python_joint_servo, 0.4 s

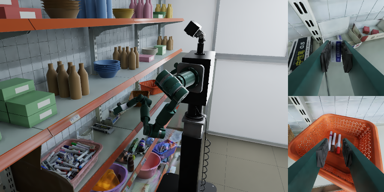R joints 104 -68 -27 -102 -147 -84 147, 459 -750 133, 81 -9 -58, -12 -99 -1, 28. L joints 56 99 -45 -80 20 72 -48, 529 85 96, 77 -22 -60, -29 -96 -1, 20. Camera -225 1396 779, 35 -87 -34, -93 -37 0
right.servo_j([1.816, -1.184, -0.476, -1.778, -2.572, -1.474, 2.564])
right.gripper.move(0.028)
left.servo_j([0.979, 1.722, -0.780, -1.395, 0.346, 1.256, -0.830])
left.gripper.move(0.020)

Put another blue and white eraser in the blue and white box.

left.servo_j([0.960, 1.707, -0.726, -1.382, 0.334, 1.253, -0.891])
left.gripper.move(0.000)
